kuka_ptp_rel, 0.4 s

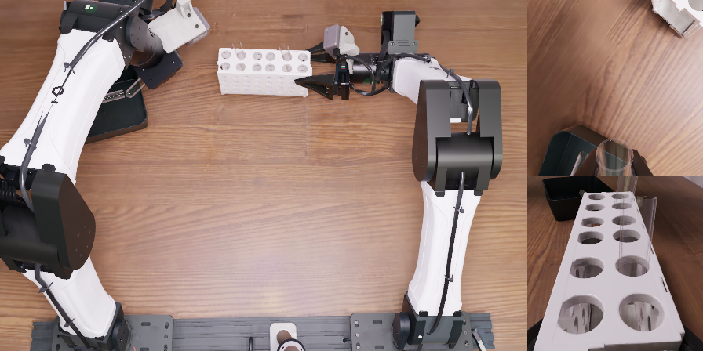R joints 0 141 89 -8 -79 -58, 477 -79 73, 9 98 -16, 100 -9 -1, 52. L joints -10 113 99 -56 1 43, 449 163 163, 33 -8 -94, -77 -60 -22, 14. Camera 44 -11 906, 26 1 -97, -1 -100 -1

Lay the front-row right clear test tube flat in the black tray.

R: GRIP(11.1)
L: PTP_REL {A1 3.93, A2 7.96, A3 6.61, A4 -9.34, A5 -6.60, A6 12.45}
L: GRIP(0.0)
